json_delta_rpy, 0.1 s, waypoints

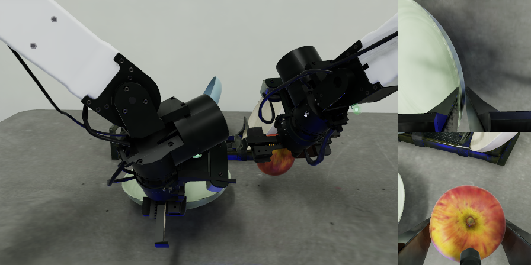R 345 -144 86, 67 19 -72, 28 -96 0, 67. L 230 37 48, 58 -3 -82, -82 -3 -58, 6. Camera -227 -31 345, 93 5 -35, 5 -100 0

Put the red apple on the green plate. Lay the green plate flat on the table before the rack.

{"right": {"position": {"x": -0.1, "y": 0.8, "z": 0.1}, "rotation": {"roll": 0.0, "pitch": -0.3, "yaw": 0.1}, "grip": 0.64}, "left": {"position": {"x": 0.6, "y": 6.3, "z": -9.2}, "rotation": {"roll": 0.3, "pitch": -0.8, "yaw": 1.1}, "grip": 0.00}}
